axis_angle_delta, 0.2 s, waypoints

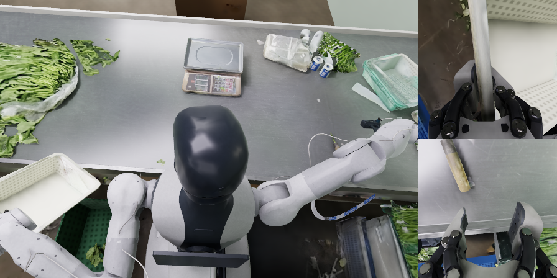R 301 -736 128, 17 -11 -98, -3 -99 10, 63. L -89 669 267, 22 68 -70, 84 -50 -22, 7. Camera -193 -9 1117, 46 0 -89, 5 -100 2

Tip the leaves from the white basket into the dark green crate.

right gripper: 6.3
left position: 2.7 -1.0 1.8; rotation: -0.13 -0.89 -0.43 4.5; gripper: 0.0
